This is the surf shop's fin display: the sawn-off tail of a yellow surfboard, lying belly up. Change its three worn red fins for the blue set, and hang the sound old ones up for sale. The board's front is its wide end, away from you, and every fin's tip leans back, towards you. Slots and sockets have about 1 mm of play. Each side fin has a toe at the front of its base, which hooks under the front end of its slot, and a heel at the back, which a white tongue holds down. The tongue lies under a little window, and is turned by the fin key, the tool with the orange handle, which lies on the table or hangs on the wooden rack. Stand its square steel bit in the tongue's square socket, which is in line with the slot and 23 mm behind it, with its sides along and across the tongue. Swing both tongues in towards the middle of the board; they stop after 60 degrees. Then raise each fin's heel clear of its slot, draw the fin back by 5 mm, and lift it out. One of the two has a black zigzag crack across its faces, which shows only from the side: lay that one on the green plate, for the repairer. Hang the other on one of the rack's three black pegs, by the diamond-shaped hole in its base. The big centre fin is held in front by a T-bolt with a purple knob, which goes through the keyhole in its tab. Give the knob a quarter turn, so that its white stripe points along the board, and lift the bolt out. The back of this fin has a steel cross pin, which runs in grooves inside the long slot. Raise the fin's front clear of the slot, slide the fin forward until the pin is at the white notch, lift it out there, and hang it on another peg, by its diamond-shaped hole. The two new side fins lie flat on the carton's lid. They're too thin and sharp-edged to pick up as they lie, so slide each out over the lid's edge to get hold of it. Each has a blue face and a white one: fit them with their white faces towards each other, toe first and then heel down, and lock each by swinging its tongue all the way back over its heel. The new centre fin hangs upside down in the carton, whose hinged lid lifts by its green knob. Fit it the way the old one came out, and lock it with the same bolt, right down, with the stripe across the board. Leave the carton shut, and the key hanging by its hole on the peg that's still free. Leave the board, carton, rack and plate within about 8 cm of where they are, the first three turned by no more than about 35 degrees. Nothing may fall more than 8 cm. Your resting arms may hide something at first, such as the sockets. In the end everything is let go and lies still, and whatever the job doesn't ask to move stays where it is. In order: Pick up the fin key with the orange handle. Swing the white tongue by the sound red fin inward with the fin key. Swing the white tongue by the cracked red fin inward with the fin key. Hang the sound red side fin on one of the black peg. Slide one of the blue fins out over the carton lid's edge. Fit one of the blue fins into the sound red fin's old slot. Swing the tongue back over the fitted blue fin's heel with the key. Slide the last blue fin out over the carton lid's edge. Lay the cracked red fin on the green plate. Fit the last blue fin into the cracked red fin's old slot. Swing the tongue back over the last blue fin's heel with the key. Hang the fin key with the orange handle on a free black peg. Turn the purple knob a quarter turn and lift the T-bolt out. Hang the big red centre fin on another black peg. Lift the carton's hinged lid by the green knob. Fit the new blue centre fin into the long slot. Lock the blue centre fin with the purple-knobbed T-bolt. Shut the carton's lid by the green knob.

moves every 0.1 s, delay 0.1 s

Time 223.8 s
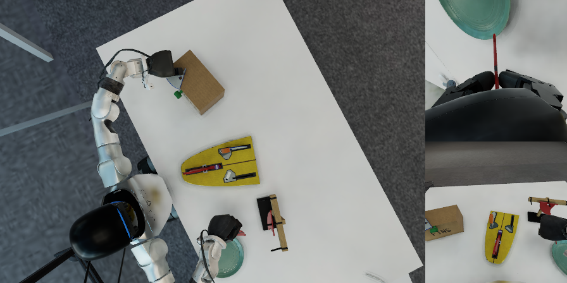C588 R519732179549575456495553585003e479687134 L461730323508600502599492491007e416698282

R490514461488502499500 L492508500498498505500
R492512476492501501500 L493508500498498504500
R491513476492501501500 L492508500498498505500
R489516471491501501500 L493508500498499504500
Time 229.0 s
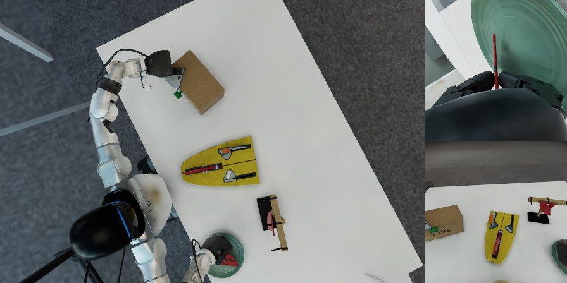C588 R514750149552551432505578563003e474683132 L460730323508600502599492492007e415697281

R492507496499501503500 L492507500498498504500
R492506496499501503500 L492507500499498504500
R492506496499501504500 L492507500499498504500
R493506496499501504500 L492507500499499504500
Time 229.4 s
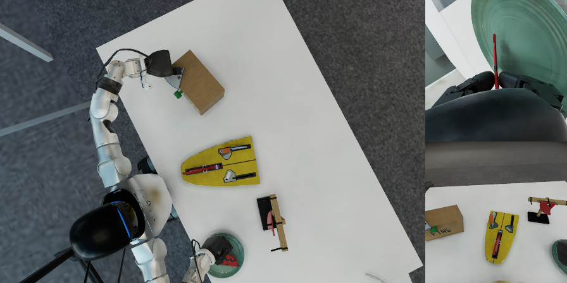C588 R514750149552551432506578563003e474683132 L460730323508600501599492492007e415697281

R493507496499501504500 L492507500498499504500
R493506496499501504500 L492507500498499504500
R493506497499500503500 L493507500498499504500
R493506497499500503500 L493507499499499504500
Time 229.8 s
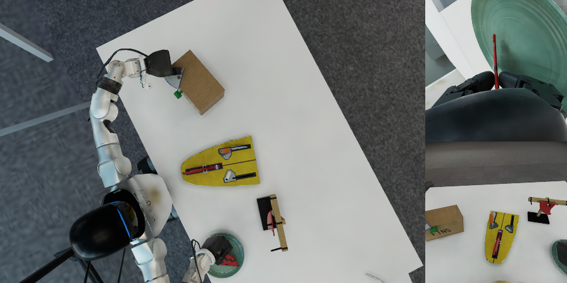C588 R513750149552551431506578562003e474684132 L460730323508600501599492492007e415697281

R493506496499501503500 L493507499499499504500
R493506497499501504500 L493507500499499504500
R493506497499501504500 L493507500498498504500
R493506496499501504500 L493508500498499504500
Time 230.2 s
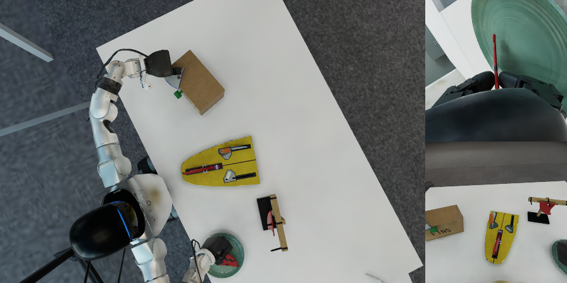C588 R513750148552551431506578562003e474684132 L460730323508600502599492492007e415697281

R493506497500500503500 L494507499498499504500
R494506497500500503500 L493508499498499504500
R494505497499501503500 L493507499498499504500
R493506497499501503500 L493507500498498504500
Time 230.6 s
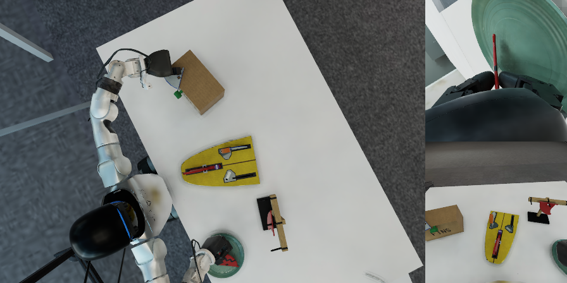C588 R513750148552551431506578562003e474684132 L460730323508600501599492492007e415697282

R493506497499501503500 L493507499498498504500
R493506497499500503500 L493507499498499504500
R493506497499500503500 L493507500499499504500
R493506497500500503500 L493508500498499504500
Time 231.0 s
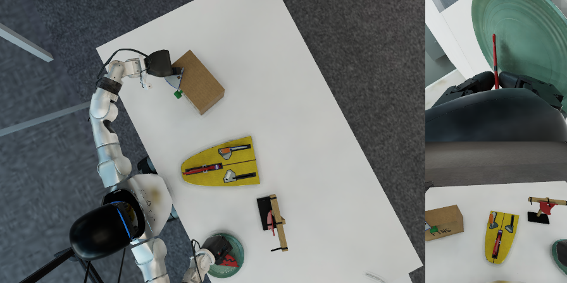C588 R513750148552551431506578562003e474684132 L460730323508600501599493492007e415697281

R493506497500501504500 L493507500499499503500
R493506497499501504500 L493507499498499504500
R493506496499501504500 L494507499499499504500
R494505497499501503500 L493507500498498504500
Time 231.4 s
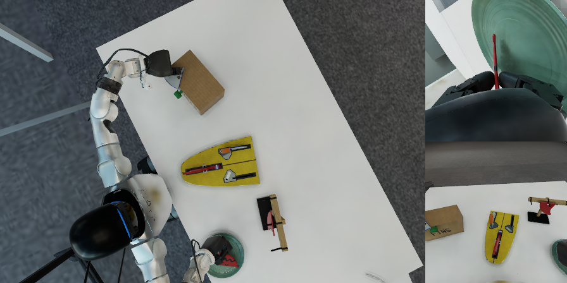C588 R513750148552551431506578562003e474684132 L460730323508600501599492492007e415697282

R494505497500500503500 L493507500498498504500
R494505497500500503500 L493508500498498504500
R494505497500501503500 L493508499498499504500
R493505497499501503500 L493507499498499504500
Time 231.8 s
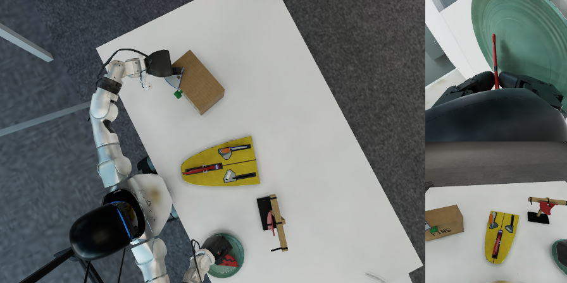C588 R513750148552551431505578562003e474684132 L460730323507600502599493492007e415697281

R493505496499501503500 L493507499498499503500
R493505496499501503520 L496504499499499502500
R493506497499501503520 L500500500500500500500
R493506497499501504525 L499496500
R493506497499501504521 L499492500
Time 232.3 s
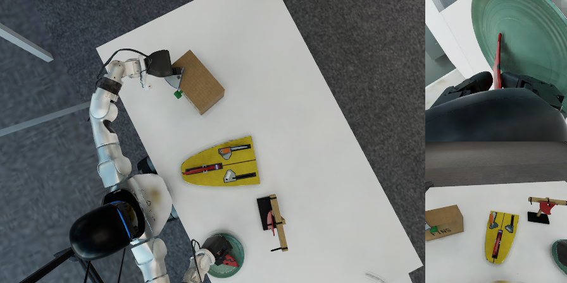C588 R513750148552551431506578562010e474684132 L460730323507600502599493492007e415697281

R493506497500500504526 L499486500
R494505497500500503521 L500479501
R495504497500501503516 L498479498503494491500
R494505496499501503511 L494483495505489485500
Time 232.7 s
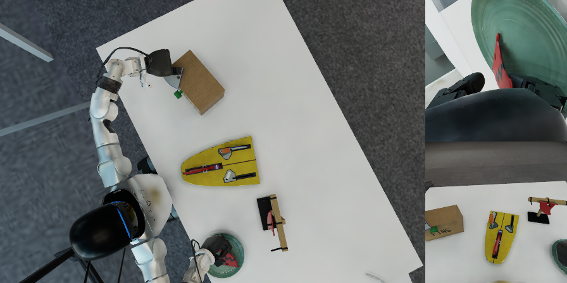C588 R513751149552551431505578562029e474684132 L458728323503600501600497493007e414695281

R491502500499501503509 L503480491508487477506
R489499504499501503507 L520470492511488470506
R487497507499501503506 L523467496513488469508
R487496509500501503505 L519466499515487470507
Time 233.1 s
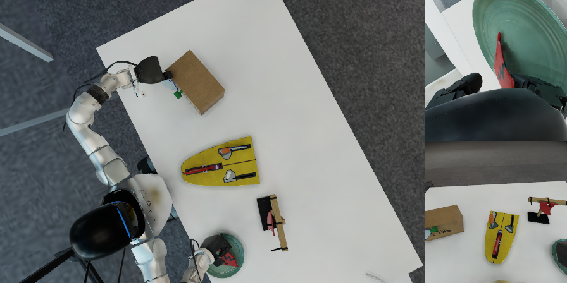C588 R512750149551551431505579562033e474683132 L453730318517598507598483508008e401690275

R488495509500500502505 L509477499514486476510
R488495510500500502505 L502487497511486480509
R488496510500500502505 L501492496511486481511
R488496510500501503505 L499496496510485482509
